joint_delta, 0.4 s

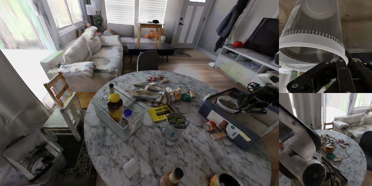R joints -16 14 -32 -132 53 115 -153, 394 -244 125, 31 56 -77, -91 42 -6, 6. Camera 431 387 515, 59 -52 -62, -63 -78 5

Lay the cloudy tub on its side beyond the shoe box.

R501453484502455479538494
